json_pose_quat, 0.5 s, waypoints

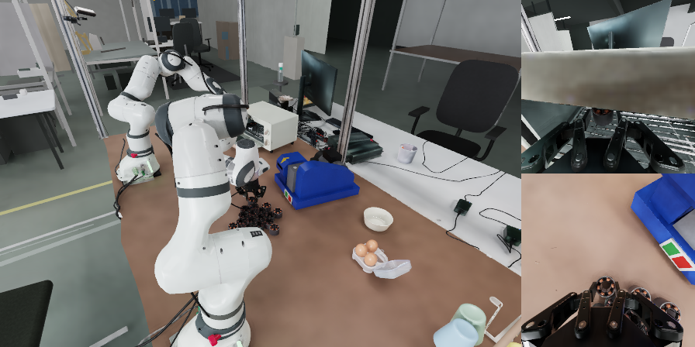R 363 -42 41, 19 21 -96, 75 -67 0, 43. L 734 597 86, 90 33 -30, 34 -94 0, 56. Camera -126 -927 853, 43 71 -55, 86 -52 0
{"right": {"position": [0.363, -0.042, 0.041], "rotation": [0.059, -0.903, -0.405, -0.131], "gripper": 0.043}, "left": {"position": [0.734, 0.597, 0.086], "rotation": [0.104, -0.794, -0.140, -0.583], "gripper": 0.056}}

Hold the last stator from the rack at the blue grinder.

{"right": {"position": [0.363, -0.042, 0.043], "gripper": 0.003}, "left": {"position": [0.734, 0.598, 0.086], "rotation": [0.105, -0.793, -0.141, -0.584]}}
